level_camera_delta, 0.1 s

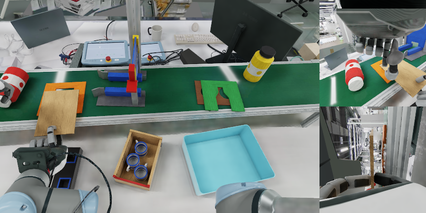R -350 623 314, -12 -9 99, -3 100 9, 3, tips -25 110 199, -22 129 203, -33 93 138, -54 91 136, -77 93 132. L -480 503 327, 0 100 1, 44 -1 90, 21, tips 4 109 195, 7 149 198, 21 107 130, 41 110 127, 63 116 119. Camera 825, 4 83 56, 100 -5 0

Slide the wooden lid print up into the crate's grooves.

R501495497500500500497m500500500r500500500 L500500500500500500506t500500500i500500500m500500500l500500500
